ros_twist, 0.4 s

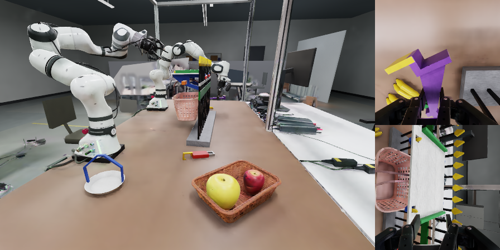R 218 -58 523, 87 11 -49, 49 4 87, 49. L 606 507 150, -19 -4 -98, -3 -100 5, 26. Camera 556 -1301 454, -14 94 -32, 99 14 0

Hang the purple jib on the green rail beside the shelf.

right_twist: {linear: {x: -0.078, y: 0.071, z: 0.018}, angular: {x: -0.06, y: -0.22, z: 0.09}}
right_gripper: {position: 0.038}
left_twist: {linear: {x: -0.076, y: 0.011, z: 0.089}, angular: {x: -0.14, y: 0.04, z: 0.13}}
left_gripper: {position: 0.000}
